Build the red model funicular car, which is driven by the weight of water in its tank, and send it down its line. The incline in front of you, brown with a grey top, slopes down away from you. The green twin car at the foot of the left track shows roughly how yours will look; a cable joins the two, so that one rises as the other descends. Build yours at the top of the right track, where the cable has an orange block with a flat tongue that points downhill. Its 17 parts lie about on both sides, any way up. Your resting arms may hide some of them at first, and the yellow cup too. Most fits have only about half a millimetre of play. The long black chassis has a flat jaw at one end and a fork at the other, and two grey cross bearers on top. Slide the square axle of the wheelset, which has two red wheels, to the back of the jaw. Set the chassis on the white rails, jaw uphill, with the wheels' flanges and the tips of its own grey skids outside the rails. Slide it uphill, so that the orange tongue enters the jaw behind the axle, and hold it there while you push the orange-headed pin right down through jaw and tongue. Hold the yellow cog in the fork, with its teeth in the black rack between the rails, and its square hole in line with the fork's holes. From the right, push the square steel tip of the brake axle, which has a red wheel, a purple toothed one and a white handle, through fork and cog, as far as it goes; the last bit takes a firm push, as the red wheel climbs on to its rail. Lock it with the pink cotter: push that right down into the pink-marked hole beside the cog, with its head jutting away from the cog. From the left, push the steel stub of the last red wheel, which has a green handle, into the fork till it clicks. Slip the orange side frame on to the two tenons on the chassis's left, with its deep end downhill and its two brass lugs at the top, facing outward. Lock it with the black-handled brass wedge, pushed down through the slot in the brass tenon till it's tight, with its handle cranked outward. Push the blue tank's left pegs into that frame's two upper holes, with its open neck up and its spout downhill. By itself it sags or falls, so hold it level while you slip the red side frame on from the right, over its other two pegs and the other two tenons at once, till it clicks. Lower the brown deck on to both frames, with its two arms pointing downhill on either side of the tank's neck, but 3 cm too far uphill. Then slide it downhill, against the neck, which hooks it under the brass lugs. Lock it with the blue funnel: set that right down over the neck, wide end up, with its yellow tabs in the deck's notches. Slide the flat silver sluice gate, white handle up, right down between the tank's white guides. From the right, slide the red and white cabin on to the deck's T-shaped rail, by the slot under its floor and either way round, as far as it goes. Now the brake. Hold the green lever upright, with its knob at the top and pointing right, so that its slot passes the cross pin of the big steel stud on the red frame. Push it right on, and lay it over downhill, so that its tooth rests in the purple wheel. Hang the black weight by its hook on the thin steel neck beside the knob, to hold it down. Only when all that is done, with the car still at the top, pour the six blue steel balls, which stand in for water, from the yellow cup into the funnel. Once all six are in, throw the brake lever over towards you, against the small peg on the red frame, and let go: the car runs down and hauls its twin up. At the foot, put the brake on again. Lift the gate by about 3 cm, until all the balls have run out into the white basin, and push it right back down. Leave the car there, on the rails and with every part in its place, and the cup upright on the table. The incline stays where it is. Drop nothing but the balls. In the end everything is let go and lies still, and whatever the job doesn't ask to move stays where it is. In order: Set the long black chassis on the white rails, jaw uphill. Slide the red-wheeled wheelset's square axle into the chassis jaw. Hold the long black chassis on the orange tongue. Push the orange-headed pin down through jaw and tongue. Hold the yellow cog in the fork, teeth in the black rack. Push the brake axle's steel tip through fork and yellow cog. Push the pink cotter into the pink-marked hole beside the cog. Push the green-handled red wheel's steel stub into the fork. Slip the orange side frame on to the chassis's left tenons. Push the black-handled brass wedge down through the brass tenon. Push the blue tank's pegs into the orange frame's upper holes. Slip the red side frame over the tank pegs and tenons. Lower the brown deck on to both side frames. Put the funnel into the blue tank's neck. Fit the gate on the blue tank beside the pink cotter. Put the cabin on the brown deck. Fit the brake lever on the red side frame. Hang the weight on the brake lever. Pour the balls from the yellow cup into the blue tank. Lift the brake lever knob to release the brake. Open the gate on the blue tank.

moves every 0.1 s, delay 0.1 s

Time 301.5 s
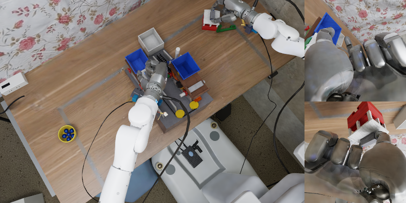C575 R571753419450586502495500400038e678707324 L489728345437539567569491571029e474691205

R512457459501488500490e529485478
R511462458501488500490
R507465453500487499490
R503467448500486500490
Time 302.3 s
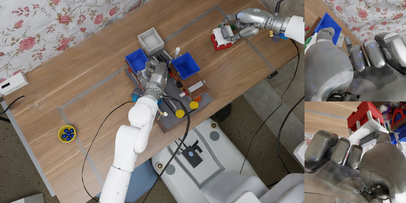C575 R573726378453587483533499406038e694702309 L489728345437539567569491571029e474691205

R481499438500488500490
R481503441500488500490
R483505449500490500490
R485506456499492500490
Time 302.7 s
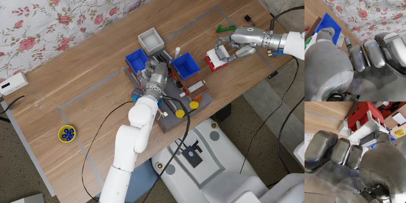C575 R565725353457587475550500413038e696704306 L489728345437539567569491571029e474691205

R487505466499494500490
R489504472500495500490
R493503482500497500490
R496502488
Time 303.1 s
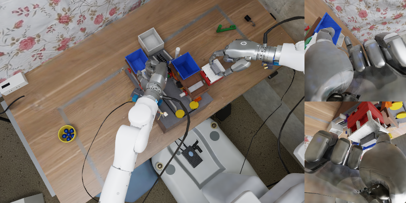C575 R561726342459587472555500417038e696704306 L489728345437539567569491571029e474691205

R498502495
R499501497
hold
hold
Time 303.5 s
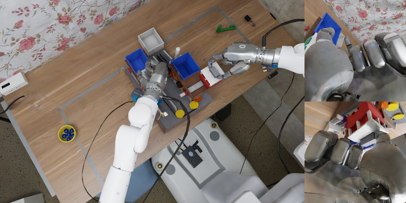C575 R560727340459587472556499417038e696704306 L489728345437539567569491571029e474691205

hold
R500502501
R500503502
R500503502
R500502501
hold
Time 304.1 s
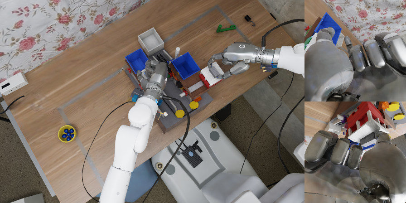C575 R560727341459587472556499417038e696704306 L489728345437539567569491571029e474691205

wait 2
R500503501
R500505500
R498504499
R496502497
